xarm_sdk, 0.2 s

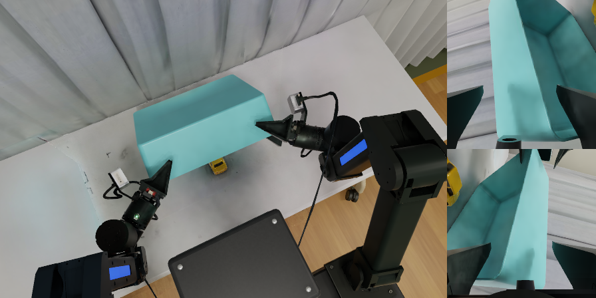R 394 -179 185, 59 81 -2, -19 16 97, 84. L 388 58 187, 62 -78 -2, 19 18 -96, 83. Camera 186 7 844, 28 -12 -95, -40 -92 0
right.set_servo_cartesian([393.6, -179.0, 184.8, 91.0, 14.0, 144.3])
right.set_gripper_position(846)
left.set_servo_cartesian([388.5, 58.4, 186.8, -91.3, 15.3, -141.7])
left.set_gripper_position(840)

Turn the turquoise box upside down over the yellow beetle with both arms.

right.set_servo_cartesian([383.3, -181.0, 169.5, 93.8, 27.6, 149.1])
right.set_gripper_position(845)
left.set_servo_cartesian([377.3, 59.5, 168.8, -94.2, 28.4, -146.8])
left.set_gripper_position(844)
